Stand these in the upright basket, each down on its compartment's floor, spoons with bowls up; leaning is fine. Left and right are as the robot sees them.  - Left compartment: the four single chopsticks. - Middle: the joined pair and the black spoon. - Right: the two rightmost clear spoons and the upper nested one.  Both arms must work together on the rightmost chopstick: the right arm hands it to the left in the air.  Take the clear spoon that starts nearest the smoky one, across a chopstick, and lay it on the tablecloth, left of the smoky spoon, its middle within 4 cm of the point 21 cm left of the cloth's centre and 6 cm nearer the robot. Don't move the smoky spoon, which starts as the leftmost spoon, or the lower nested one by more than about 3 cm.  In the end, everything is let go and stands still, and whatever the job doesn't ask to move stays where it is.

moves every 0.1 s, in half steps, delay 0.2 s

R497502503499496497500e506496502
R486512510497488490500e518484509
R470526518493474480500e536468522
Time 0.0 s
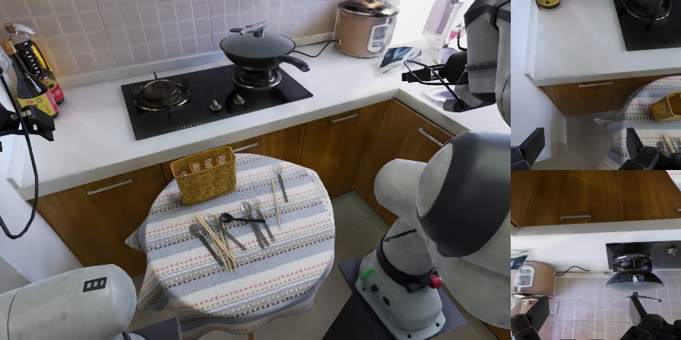C547 R606603433472556578406499466088e561550281 L386600360488587548595496531088e446557219

R448542532487454465500e562448540
R427558545483436455500e584428566
R409568560482420446500e601410596
R393584569483404438500e609402631
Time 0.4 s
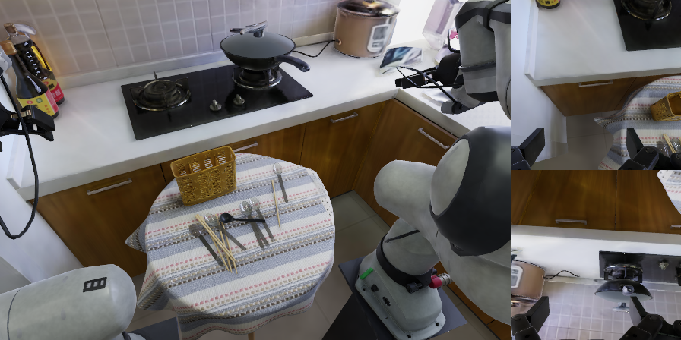C547 R601607433468561572412508454088e565547283 L386600360488587548595496531088e446557219

R378602574484388434500e605402664
R365618575487374431500e594410693
R352632570491364433500e574424718
R342646562492354435500e549444734
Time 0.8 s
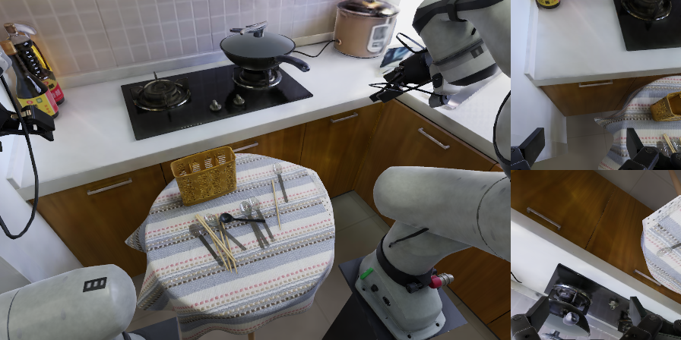C547 R584620439460578548450526417088e578537296 L386600360488587548595496531088e446557219

R334656549495348440500e519466740
R329664534496344447500e487490739
R331668518496344454500e458512726
R337668503496348460500e435532706
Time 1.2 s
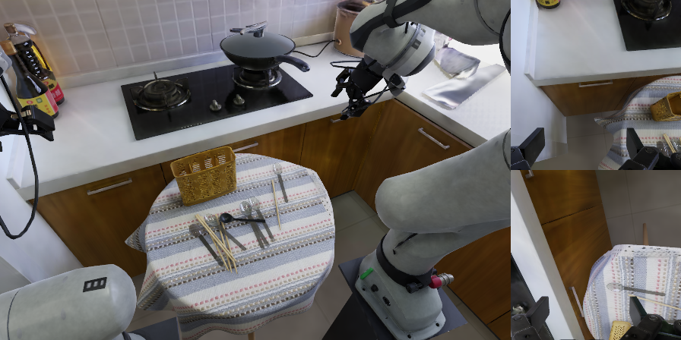C547 R559642443466593515530526408088e586528324 L386600360488587548595496531088e446557219

R348662490496356466500e421546682
R364650481495366474500e412556653
R383636477495380479500e410560624
R410614479496398483500e417558595
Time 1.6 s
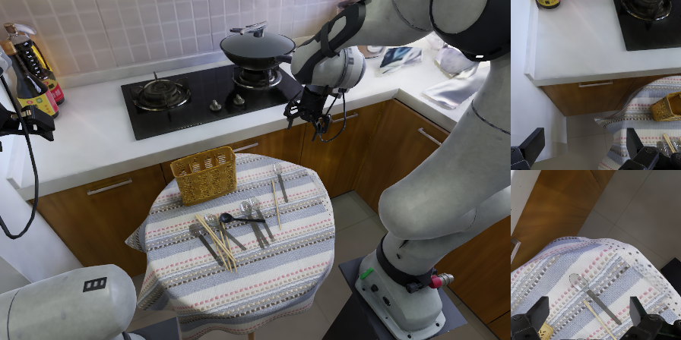C547 R534667439485599492590510457088e578531353 L386600360488587548595496531088e446557219

R435588486496420488500e432550568
R462556499497446490500e453536544
R485526511500468496500e474520524
R497504518501484496500
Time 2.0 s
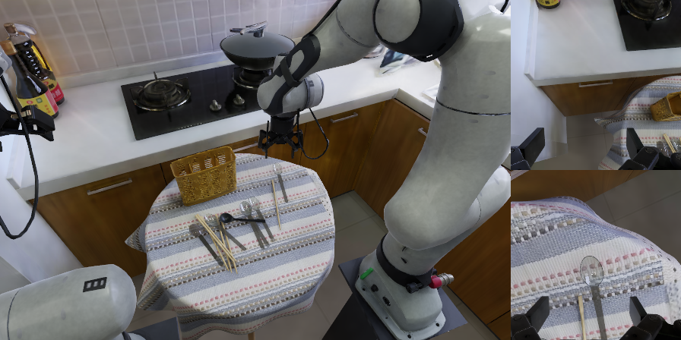C547 R519686432500599484600501507088e567539367 L386600360488587548595496531088e446557219

R506492519503490499500
R505490515503494499500
R505492510501494498500
R503492510
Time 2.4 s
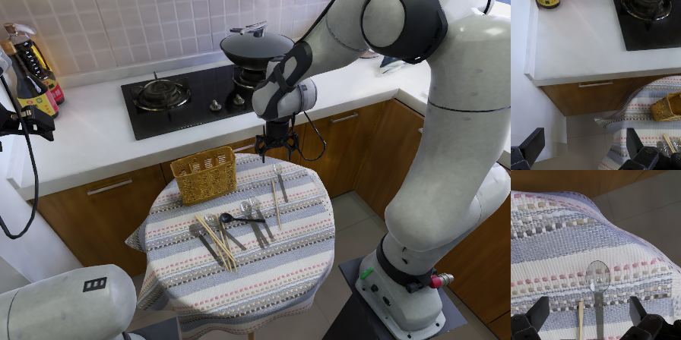C547 R517688433502599484599501514088e564541369 L386600360488587548595496531088e446557219

R503492510
R503492510
R504492508
R504492508
R502494505
R501494503
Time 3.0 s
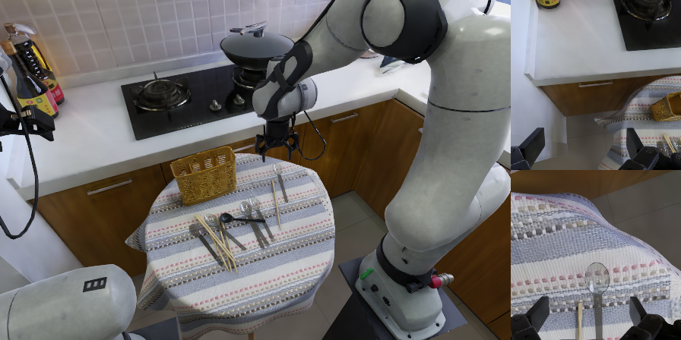C547 R518688434502599485599501515088e564541370 L386600360488587548595496531088e446557219

R501494503
R501494503
R503494503
R503496503
R503496503
R501496503
R502496501
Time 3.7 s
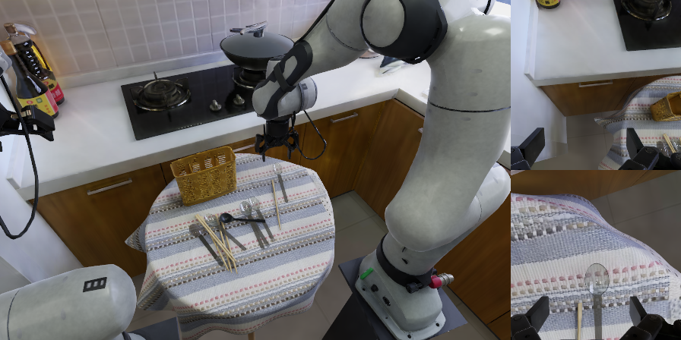C547 R518688434502599485599500516088e564541369 L386600360488587548595496531088e446557219

hold
hold
hold
R506518507500500500467
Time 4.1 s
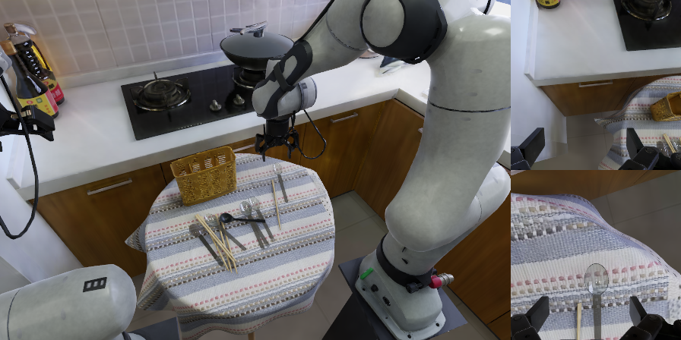C547 R518688434503599485599500516088e564541369 L386600360488587548595496531088e446557219

R511534511500500500467
R510538512500500500469
R504544512502500501485
R498544512
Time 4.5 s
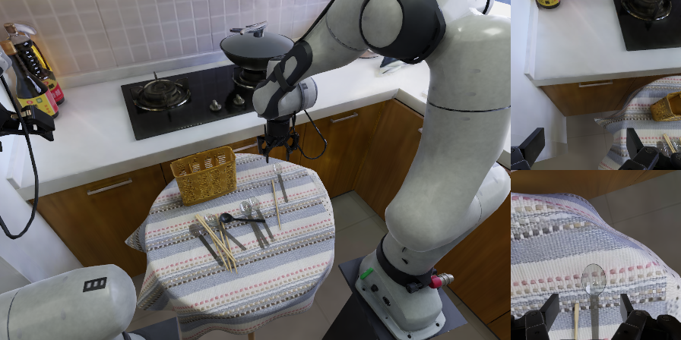C547 R519688434503599484599500517070e564541370 L386600360488587548595496531088e446557219

R496536511
R495532509
R495528509
R495526509
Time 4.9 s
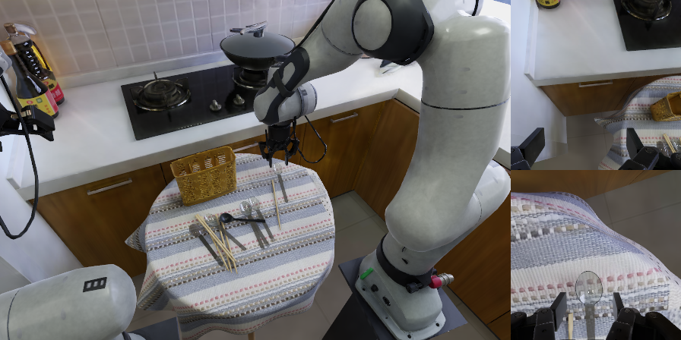C547 R520694435504599484599499517055e562544373 L386600360488587548595496531088e446557219

R495526509
R495526509
R495524509
R495522509
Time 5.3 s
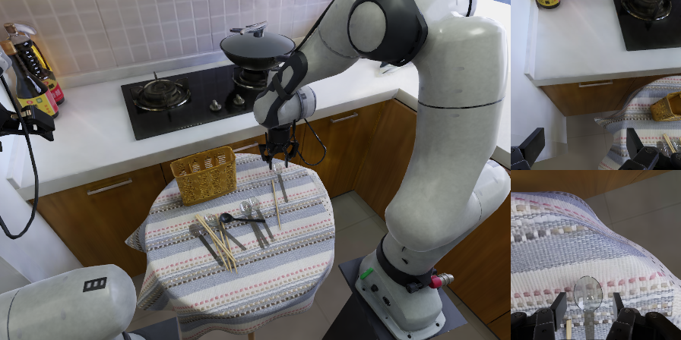C547 R520697435504599484599499517055e561545375 L386600360488587548595496531088e446557219

R495518507
R493516506
R493512506
R493510506
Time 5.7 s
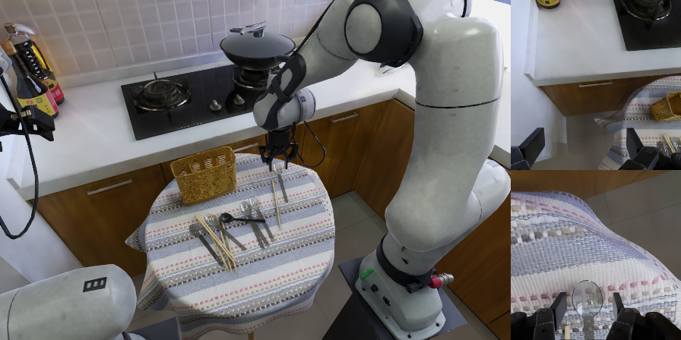C547 R520699435504599484599499517055e560546376 L386600360488587548595496531088e446557219

R493510506
R493510506
R494508504
R494506504
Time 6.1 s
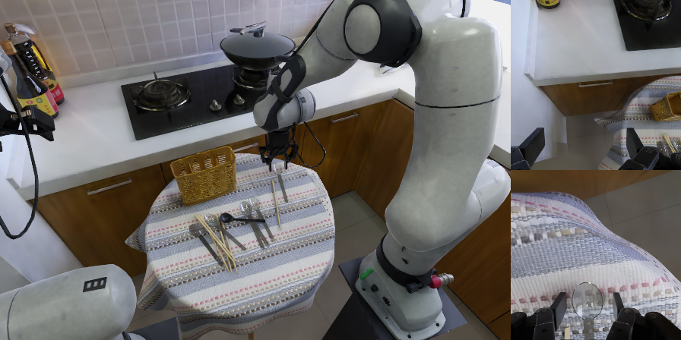C547 R520699435504599484599499517055e560547376 L386600360488587548595496531088e446557219

R494506504
R494504504
R497506503
R497506503
R497506503
R497506503
R497506503
R497504501
R497504501
hold
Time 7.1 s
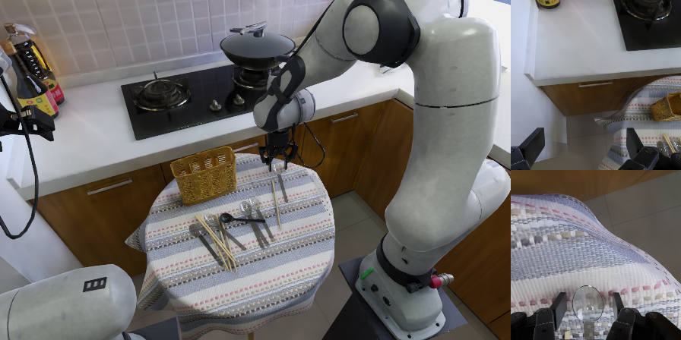C547 R520700436503599485599499517055e560547376 L386600360488587548595496531088e446557219

hold
hold
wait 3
R498498499500502500460
R498498499500502500460
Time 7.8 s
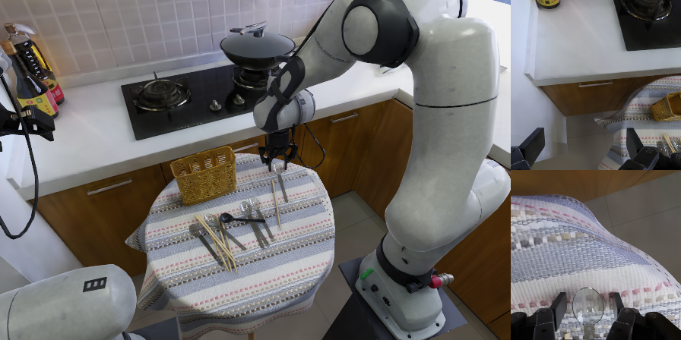C547 R519701436503599485599499517055e560547377 L386600360488587548595496531088e446557219

R498498499500502500460
R501500498498502499463
R501500498498502499467
R501500498498502499467
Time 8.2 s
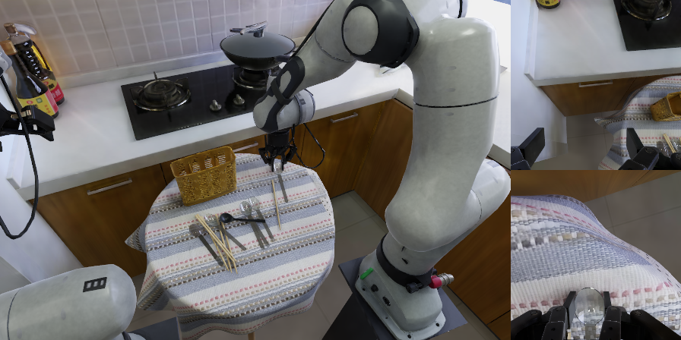C547 R519700436503599485599499517033e560547377 L386600360488587548595496531088e446557219

R501500498498502499467
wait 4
R501484496
R501470496
R504448484502502501490
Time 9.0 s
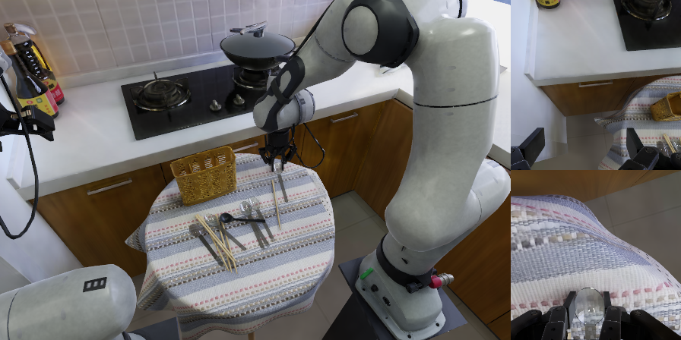C547 R519700436503599485599499517033e560547377 L386600360488587548595496531088e446557219

R511426470506502500490
R492398459521502501490
R475380446536504501490
R459368440549504499490
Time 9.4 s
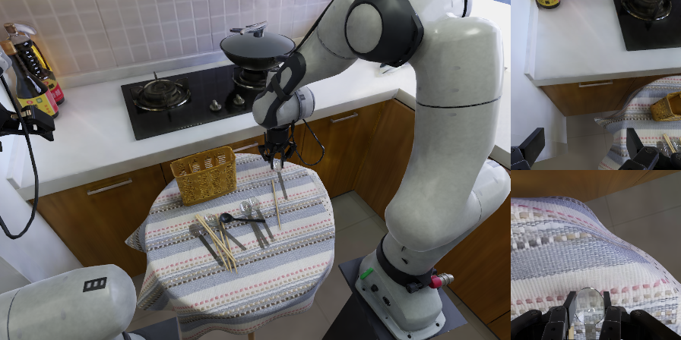C547 R519696436503599485599500517033e561545374 L386600360488587548595496531088e446557219

R451366432556504500490
R449368432557502502490
R453374437556502504490
R455378443555504506490
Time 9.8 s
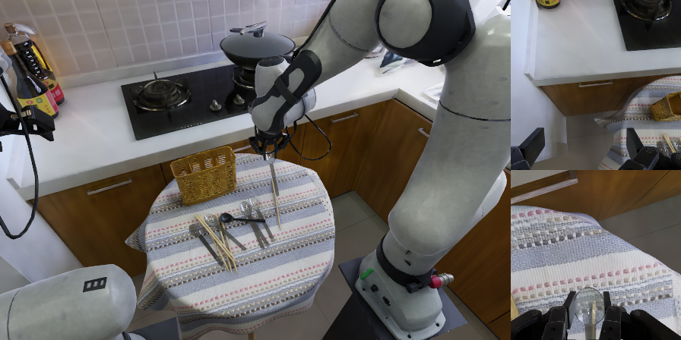C547 R510679432505600508599494514033e565536359 L386600360488587548595496531088e446557219

R454380446553504507490
R450382445553502507490
R448382444552502505490
R450380445552502503490
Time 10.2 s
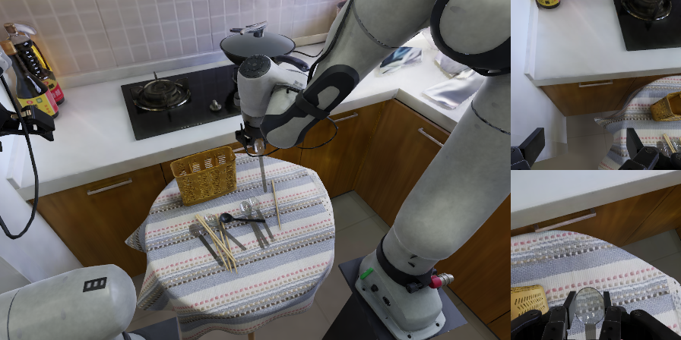C547 R501662427505593536599491510033e573530344 L386600360488587548595496531088e446557219

R450380447552502503490
R447378452554502503490
R443376457554502503490
R438378460556502504490
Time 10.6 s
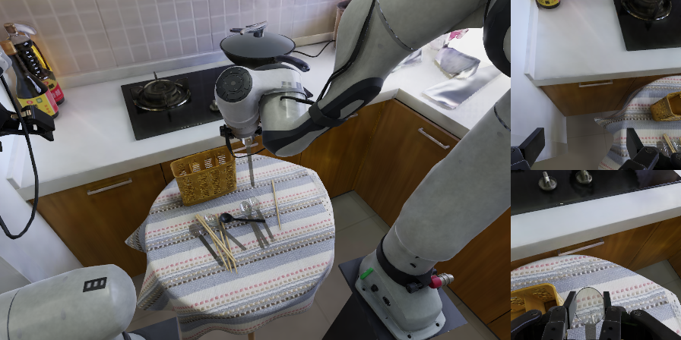C547 R492645420506580560599489506033e577528334 L386600360488587548595496531088e446557219

R436380461554502503490
R432394476554500503490
R427408494554500503490
R439450515540500502490
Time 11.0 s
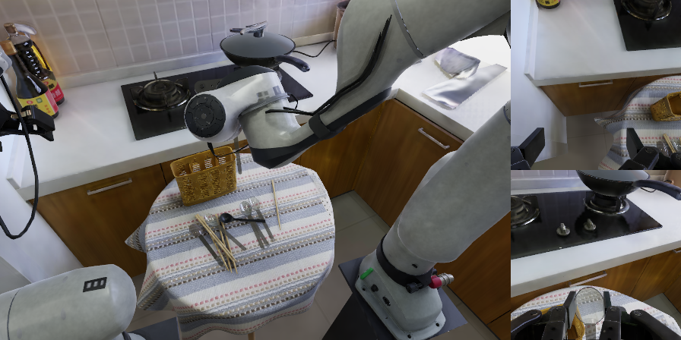C547 R483627415507560580599488500033e578528329 L386600360488587548595496531088e446557219

R450490526525500501490
R460516532515500501490
R469520531510498502490
R476516525506498500490
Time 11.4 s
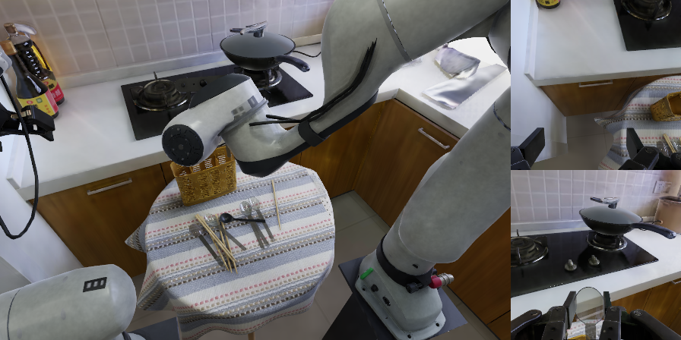C547 R476617416508542591599489497033e573529330 L386600360488587548595496531088e446557219

R484510515
R486506514506498500490
R487504512506496502490
R486508514506496502490
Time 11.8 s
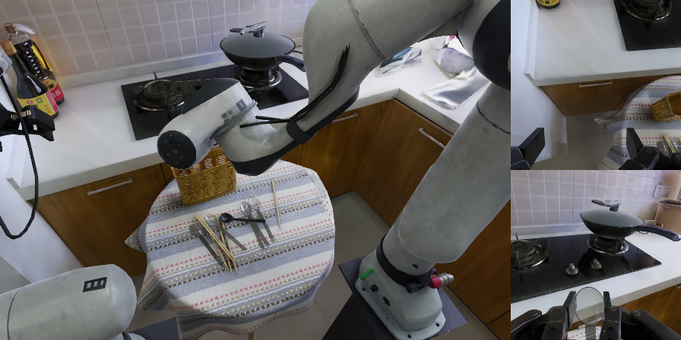C547 R473619420509539592599488496033e568530335 L386600360488587548595496531088e446557219

R485510516506498502490
R487510512
R489510507
R489508502
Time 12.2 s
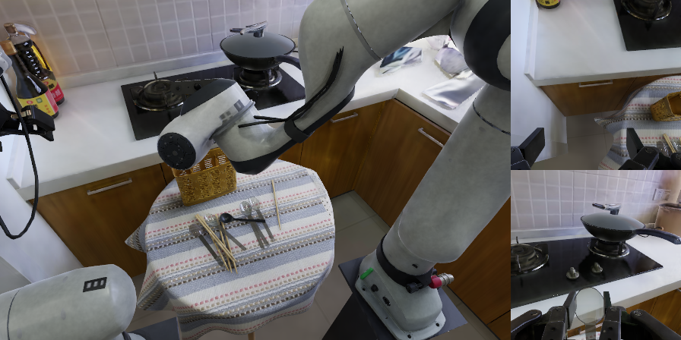C547 R472619422508537593599489495033e567530336 L386600360488587548595496531088e446557219

R492504499
R492502499
R494502500
R494504498
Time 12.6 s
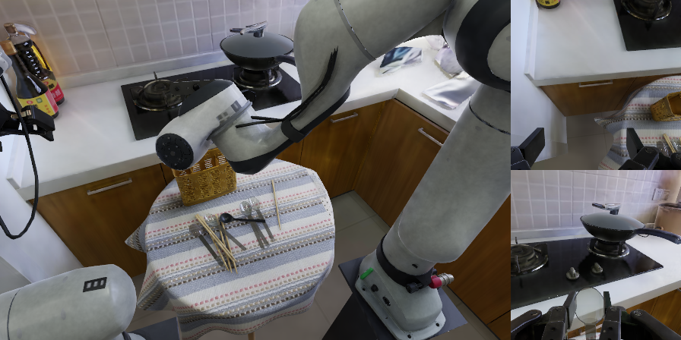C547 R471620423509537593599489495033e566530337 L386600360488587548595496531088e446557219

R494504498
R494504498
R494504498
R494504498
R494506498
R497506497
R498504495
R500502496
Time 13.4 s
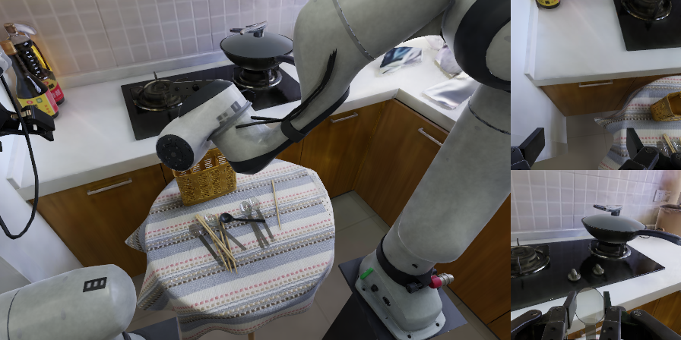C547 R471620423508536593599490495033e566531337 L386600360488587548595496531088e446557219

R500500496
R500500496
R500500496
R498500495
R500500496
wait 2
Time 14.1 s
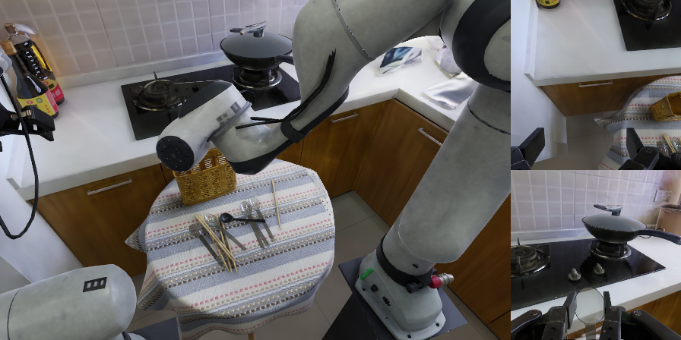C547 R471620423508536593599489496033e565531338 L386600360488587548595496531088e446557219

hold
R501528498
R501556498
R503586497
R503604497497500497490
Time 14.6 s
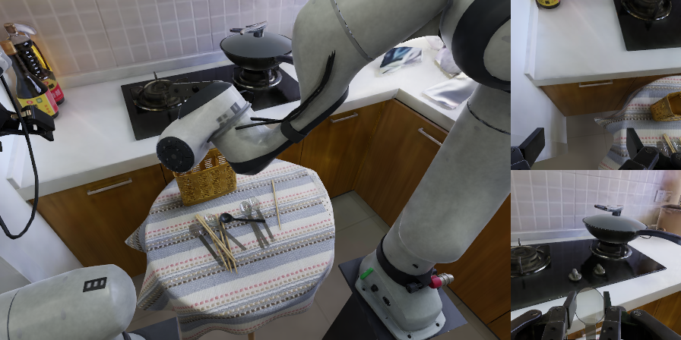C547 R470621423507536593599490496033e564531338 L386600360488587548595496531088e446557219

R503594497
R503590497
R503586497
R503576499
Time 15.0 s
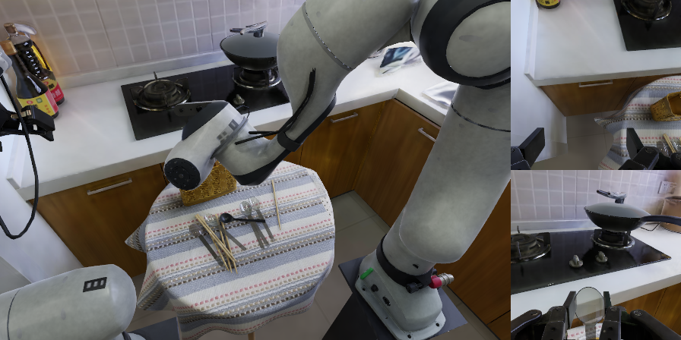C547 R471635423507537593599489497033e559534343 L386600360488587548595496531088e446557219

R503576499499500497490
R503570499
R500560500
R498550499
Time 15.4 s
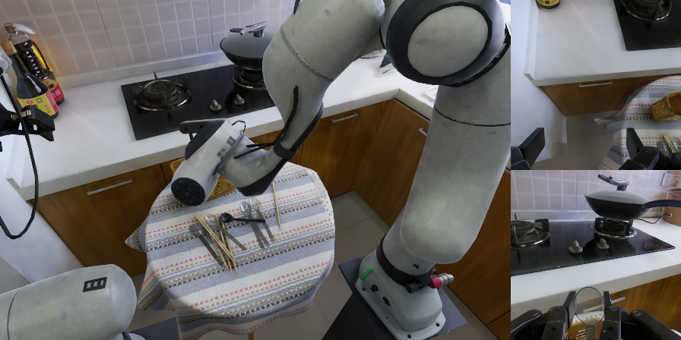C547 R471647422507538592599489498033e552537348 L386600360488587548595496531088e446557219

R497532501
R496524500
R496520500
R496518500
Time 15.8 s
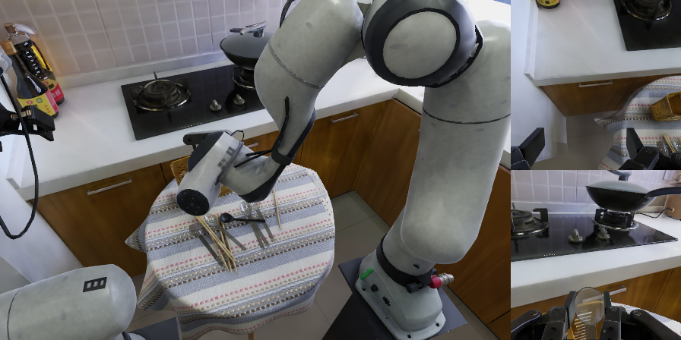C547 R472655422506538592599488498033e548540351 L386600360488587548595496531088e446557219

R496512500
R496514499
R496514499
R496516499
